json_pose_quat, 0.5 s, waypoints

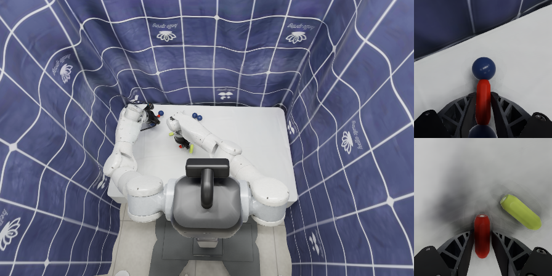R 413 156 13, -2 0 -100, -85 -53 1, 21. L 585 326 32, 49 -28 -83, -50 -87 0, 18. Camera -177 -8 1230, 47 2 -88, 3 -100 0
{"right": {"position": [0.413, 0.156, 0.013], "rotation": [0.002, 0.874, -0.486, -0.007], "gripper": 0.021}, "left": {"position": [0.585, 0.326, 0.032], "rotation": [0.075, 0.923, -0.248, 0.284], "gripper": 0.018}}

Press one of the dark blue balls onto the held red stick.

{"right": {"position": [0.420, 0.152, 0.027], "rotation": [0.003, 0.873, -0.487, 0.000], "gripper": 0.005}, "left": {"position": [0.585, 0.326, 0.030], "rotation": [0.077, 0.922, -0.251, 0.284], "gripper": 0.032}}
